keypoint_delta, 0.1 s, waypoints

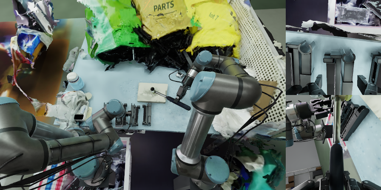R 202 890 506, -53 40 -75, 31 91 26, 29. L -144 1003 464, -2 96 29, -100 0 -5, 70. Camera 1038, 0 85 53, 100 0 0

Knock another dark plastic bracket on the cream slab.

R500501501508524507489472492 L530440491496500498504500498
